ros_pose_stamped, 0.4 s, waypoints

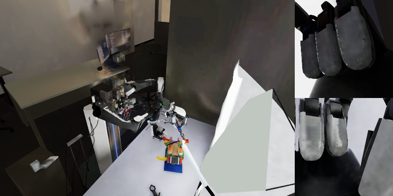R 365 143 83, 90 -39 -19, 24 10 96, 30, tips 33 102 75, 35 47 79, 22 77 10, 38 76 -3, 52 74 -17. L 471 134 243, 45 -57 -69, 78 62 0, 21, tips 33 -91 73, 34 -44 75, 21 -71 12, 35 -70 -1, 51 -70 -13. Camera 782 -809 1092, -45 72 -53, 85 53 0
right_pose: {position: {x: 0.3647, y: 0.1434, z: 0.0833}, orientation: {x: 0.599, y: 0.483, z: 0.299, w: 0.564}}
right_gripper: {position: 0.0296}
right_thumb: {thumb_x: 0.0326, thumb_y: 0.1022, thumb_z: 0.0754}
right_index: {index_x: 0.0354, index_y: 0.0467, index_z: 0.0795}
right_middle: {middle_x: 0.0223, middle_y: 0.0773, middle_z: 0.0097}
right_ring: {ring_x: 0.0382, ring_y: 0.0757, ring_z: -0.0031}
right_little: {little_x: 0.0518, little_y: 0.0741, little_z: -0.0174}
left_pose: {position: {x: 0.4707, y: 0.1337, z: 0.2426}, orientation: {x: 0.400, y: 0.829, z: -0.172, w: 0.352}}
left_gripper: {position: 0.0206}
left_thumb: {thumb_x: 0.0329, thumb_y: -0.0914, thumb_z: 0.0731}
left_index: {index_x: 0.0336, index_y: -0.0442, index_z: 0.0750}
left_middle: {middle_x: 0.0212, middle_y: -0.0709, middle_z: 0.0116}
left_ring: {ring_x: 0.0355, ring_y: -0.0699, ring_z: -0.0007}
left_little: {little_x: 0.0511, little_y: -0.0696, little_z: -0.0126}

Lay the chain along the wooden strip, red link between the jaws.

right_pose: {position: {x: 0.3647, y: 0.1435, z: 0.0832}, orientation: {x: 0.599, y: 0.484, z: 0.299, w: 0.563}}
right_gripper: {position: 0.0349}
right_thumb: {thumb_x: 0.0326, thumb_y: 0.1015, thumb_z: 0.0753}
right_index: {index_x: 0.0354, index_y: 0.0474, index_z: 0.0792}
right_middle: {middle_x: 0.0223, middle_y: 0.0773, middle_z: 0.0098}
right_ring: {ring_x: 0.0383, ring_y: 0.0757, ring_z: -0.0031}
left_pose: {position: {x: 0.4969, y: 0.0206, z: 0.2629}, orientation: {x: 0.498, y: 0.796, z: -0.184, w: 0.292}}
left_gripper: {position: 0.0000}
left_thumb: {thumb_x: 0.0329, thumb_y: -0.0913, thumb_z: 0.0731}
left_ring: {ring_x: 0.0355, ring_y: -0.0699, ring_z: -0.0006}
